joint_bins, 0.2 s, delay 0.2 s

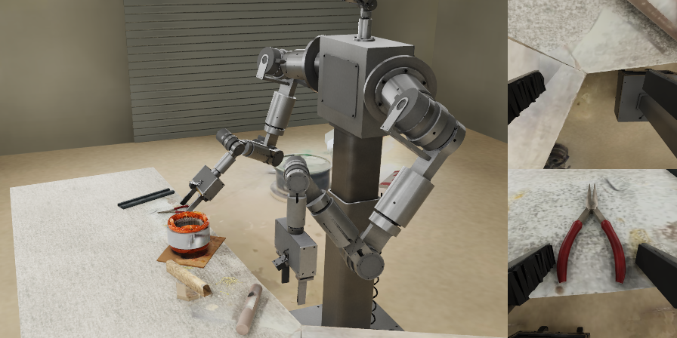R joints 105 -77 -103 -100 -12 75 27, 503 -285 15, 71 1 -70, 1 -100 0, 77. L joints 56 74 -87 -107 -14 141 -21, 413 527 108, 1 -2 -100, -1 -100 2, 96. Camera 937 1679 897, -32 -88 -34, -94 34 0

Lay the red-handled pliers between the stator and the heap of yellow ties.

128 128 128 128 128 128 128 203 128 128 128 128 128 128 128 254
